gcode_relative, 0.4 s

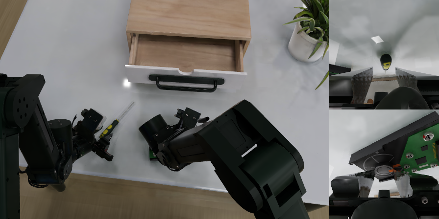R 373 -27 36, 50 -21 -84, 39 92 0, 38. L 378 206 29, 65 -40 -64, 52 86 0, 40. Camera 81 12 817, 44 3 -90, 9 -100 1

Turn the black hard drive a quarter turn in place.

T1 G91 G1 X-4.5 Y1.1 Z0.0 A0.0 B0.0 C-6.4 S20.3
T2 G91 G1 X3.6 Y-1.8 Z-10.4 A0.0 B0.0 C0.0 S39.7
